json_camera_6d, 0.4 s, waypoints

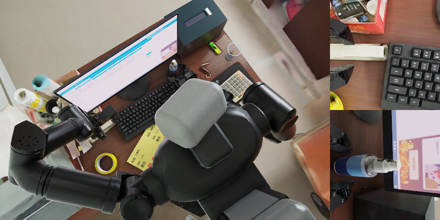R 44 -219 1265, -49 -66 56, 84 -54 10, 55. L -318 107 1199, 0 17 99, 65 75 -13, 40. Camera 1232, 0 -17 -98
{"right": {"position": [0.044, -0.219, 1.265], "rotation": [-0.238, -0.520, -0.820, 0.836, -0.539, 0.099], "gripper": 0.055}, "left": {"position": [-0.318, 0.107, 1.199], "rotation": [0.763, -0.637, 0.109, 0.647, 0.752, -0.126], "gripper": 0.040}}

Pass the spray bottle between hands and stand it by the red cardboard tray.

{"right": {"position": [0.042, -0.220, 1.265], "rotation": [-0.234, -0.521, -0.821, 0.837, -0.537, 0.102], "gripper": 0.056}, "left": {"position": [-0.319, 0.106, 1.199], "rotation": [0.762, -0.637, 0.111, 0.647, 0.751, -0.129], "gripper": 0.040}}
